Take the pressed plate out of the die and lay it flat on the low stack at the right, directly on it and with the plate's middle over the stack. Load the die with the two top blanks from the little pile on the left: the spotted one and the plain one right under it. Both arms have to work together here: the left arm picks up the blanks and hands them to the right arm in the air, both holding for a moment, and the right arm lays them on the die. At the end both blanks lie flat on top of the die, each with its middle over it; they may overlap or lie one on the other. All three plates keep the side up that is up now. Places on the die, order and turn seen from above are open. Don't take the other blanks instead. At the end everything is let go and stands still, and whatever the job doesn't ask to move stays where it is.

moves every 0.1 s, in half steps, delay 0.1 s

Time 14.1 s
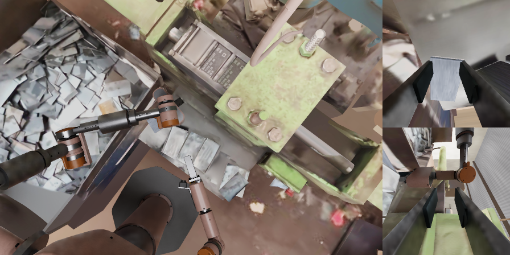C587 R495766242468500595501400500025e516775089 L480826285500600500561500421039e403754256

hold
hold
hold
L500504496498494499480
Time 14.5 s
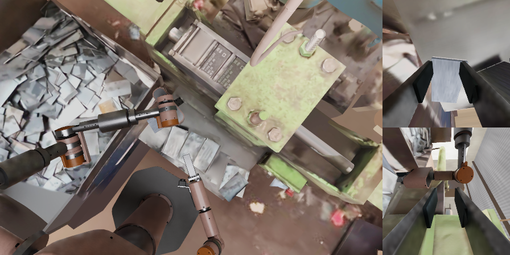C587 R496766242468500595501400500025e515776090 L480826286500600500561500421039e403753257

L500512493498490499480
L500516493499490502493
L498514492499490502500e496494514
L500506496e492490521
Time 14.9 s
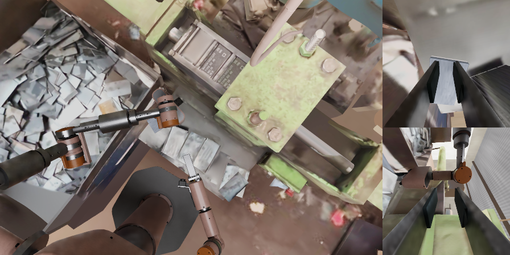C587 R496766242468500595501400500025e515776090 L481828284500600499567499426019e403753257

L498506499
L500510500
L500510500
L500508500e496494510
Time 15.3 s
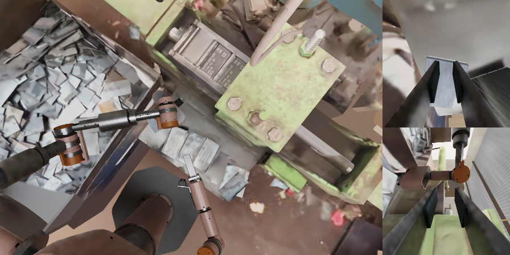C587 R496766242468500595501400500025e515776090 L480830285500600499568500426019e402752259

Le495494511
hold
L500502500
hold
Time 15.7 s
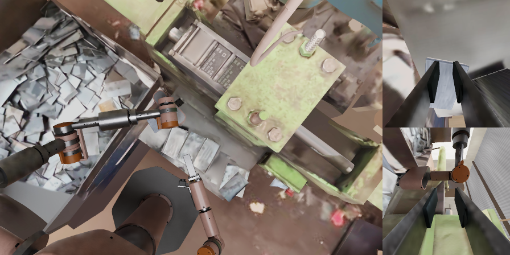C587 R496766242468500595501400500025e515776090 L481830285500600500567499426019e402751260

hold
L501502503
L501502506500498500500
L503500507500496500500
L501500506
L501502506500496500500
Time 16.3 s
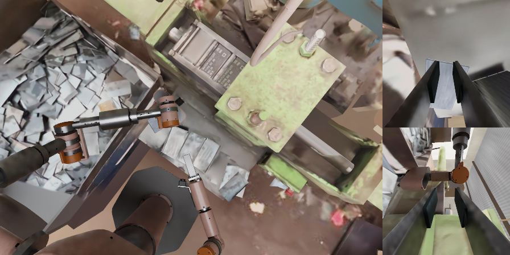C587 R496766242468500595501400500025e515776090 L481830285500600500568500427019e403751261

L502502504
L502500504e500490512
L501500506500498500500e499490513
L500500507
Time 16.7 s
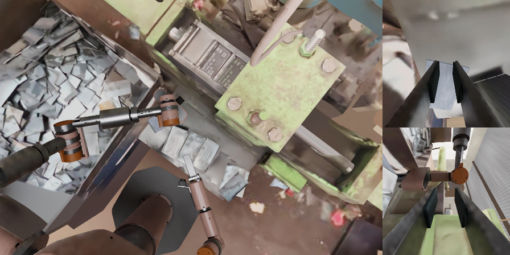C587 R496766242468500595501400500025e515776090 L482830287501600500570499428019e403750261

hold
L501500503500498500500
L502500504
L501500506500496500500
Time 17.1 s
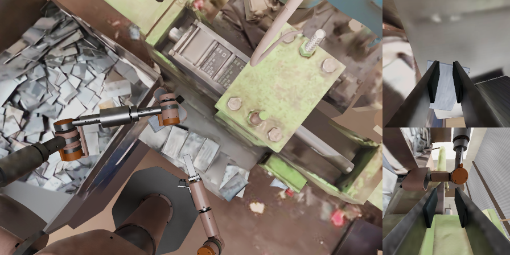C587 R496766242468500595501400500025e515776090 L482830287500600500570500429019e404749262

L502502504
L502502504
L502500504
hold
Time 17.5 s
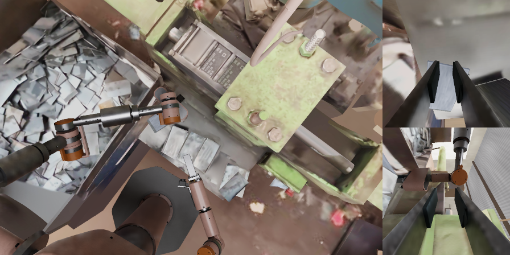C587 R496766242468500595501400500025e515776090 L482830288500600500572500430019e404749262

hold
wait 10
L500492500
L500484500
L498488496500512500540
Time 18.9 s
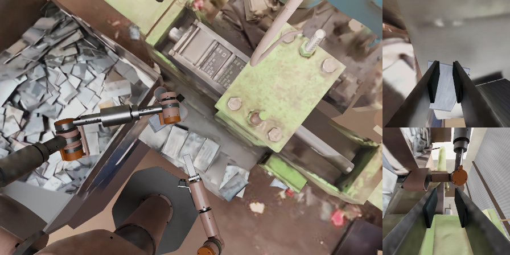C587 R496766242468500595501400500025e515776090 L482829288500600500571500430019e404748263

L495496492502524501540
L495500490502528501539
L495500490500528500520
L498500496500514500500
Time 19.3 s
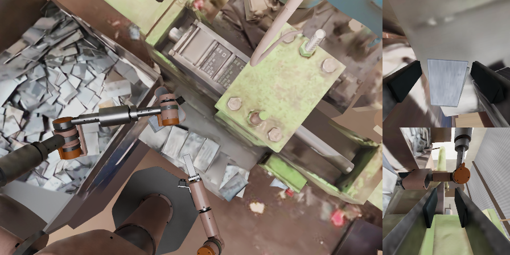C587 R496766242468500595501400500025e515776090 L481828287500600500556500417078e403748263

hold
L498502499
L501502498
L501506498
L500508500
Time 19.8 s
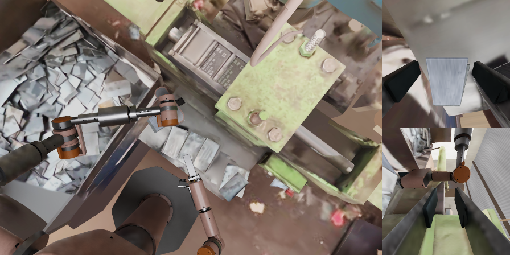C587 R496766242468500595501400500025e515776090 L481829287500600500555500417078e402749264

L500506500
L500504500
hold
hold
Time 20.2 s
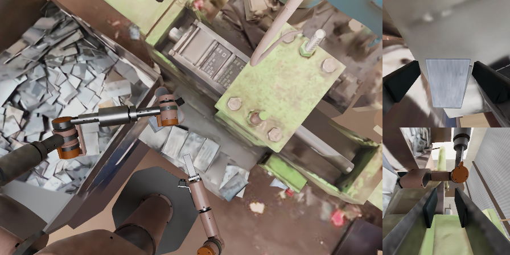C587 R496766242468500595501400500025e515776090 L481830287500600500556500417078e402749264

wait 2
L499502497
L499504497500502500500
L499504497
L501504498
